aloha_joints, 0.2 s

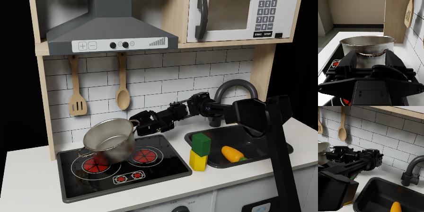R joints -6 34 -14 78 93 70, 409 117 140, -3 98 -17, 100 3 -2, 46. Camera -190 334 467, 84 -38 -39, -40 -92 3
[-0.101, 0.596, -0.248, 1.365, 1.631, 1.220, 0.83]

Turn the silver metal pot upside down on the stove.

[-0.107, 0.531, -0.202, 1.358, 1.662, 1.104, 0.00]
